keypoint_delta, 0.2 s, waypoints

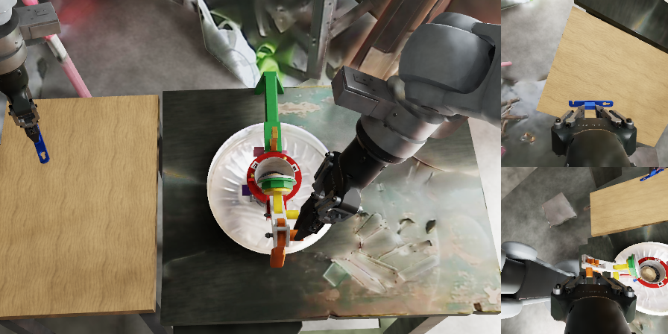R 63 757 273, -48 82 -31, -1 35 93, 14. L -360 884 491, -4 99 -14, 43 -11 -90, 22. Camera 959, 0 90 44, 100 0 0

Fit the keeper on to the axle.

R500500500499505514500495487 L511488489514501516532498476
